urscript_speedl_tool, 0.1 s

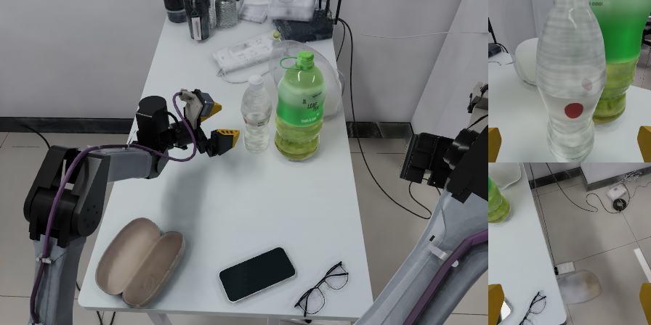R 281 441 338, 24 73 64, 94 1 -35, 93. L -64 670 671, 89 10 45, 45 -1 -89, 91. Camera 806, -2 78 63, 100 3 0

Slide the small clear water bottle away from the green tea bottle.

speedl(in_tool([0.000, 0.000, 0.000, 0.00, 0.00, 0.00]), a=5) # right
rq_move(0) # right
speedl(in_tool([-0.058, 0.005, 0.084, -0.03, -0.15, -0.14]), a=5) # left
rq_move(5) # left
